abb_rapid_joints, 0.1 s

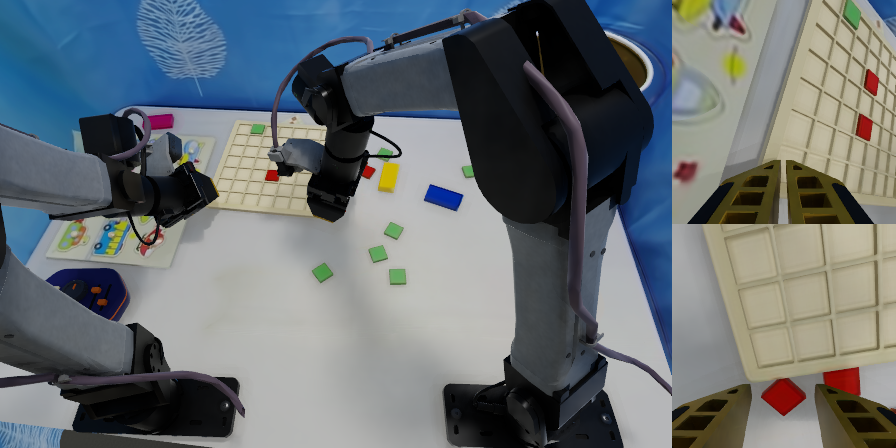R joints 36 116 80 -45 -7 -38, 315 23 24, 4 20 -98, 96 -27 -2, 42. L joints 14 89 31 1 28 -17, 328 232 20, 58 -33 -74, 20 -83 52, 2. Camera -79 -21 555, 55 5 -84, 4 -100 -4
T_ROB_R: MoveAbsJ [35.6,116.0,79.8,-45.5,-7.2,-37.8], vmax, fine, tool0;
T_ROB_R: g_MoveTo 42.1;
T_ROB_L: MoveAbsJ [13.7,89.3,31.0,1.5,27.9,-16.7], vmax, fine, tool0;
T_ROB_L: g_MoveTo 2.1;

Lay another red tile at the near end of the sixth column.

T_ROB_R: MoveAbsJ [34.7,114.6,78.0,-45.3,-7.0,-37.6], vmax, fine, tool0;
T_ROB_R: g_MoveTo 42.5;
T_ROB_L: MoveAbsJ [13.6,89.7,31.0,1.0,27.3,-16.6], vmax, fine, tool0;
